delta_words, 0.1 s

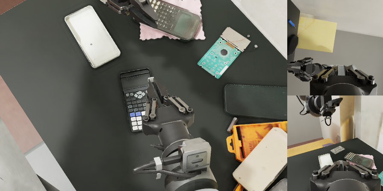R 17 727 301, -25 42 87, 97 7 24, 10. L 15 577 348, 61 -14 -78, 3 -98 21, 17. Camera 949, 0 94 35, 100 0 0

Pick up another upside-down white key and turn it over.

R right 7 up 28 tipaway 6 cw 1 tipleft 1 close 6 L right 0 tipaway 0 close 1
